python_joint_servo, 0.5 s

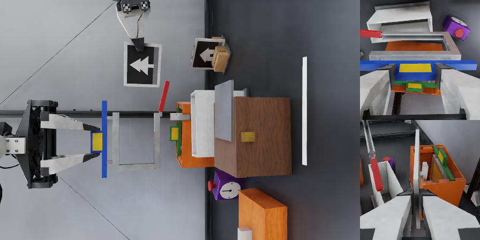R joints -46 -15 59 -42 -39 24, 207 -140 217, 34 92 -19, 94 -33 8, 4. L joints 22 19 -36 1 107 112, 168 53 305, 1 0 -100, 0 100 0, 40. Camera -297 11 227, 98 1 -17, -17 0 -98
right.servo_j([-0.808, -0.269, 1.029, -0.730, -0.686, 0.425])
right.gripper.move(0.004)
left.servo_j([0.384, 0.333, -0.630, 0.011, 1.863, 1.963])
left.gripper.move(0.040)

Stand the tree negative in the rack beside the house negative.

right.servo_j([-0.660, -0.111, 1.080, 0.171, -0.754, -0.137])
right.gripper.move(0.000)
left.servo_j([0.379, 0.333, -0.627, 0.010, 1.860, 1.964])
left.gripper.move(0.000)
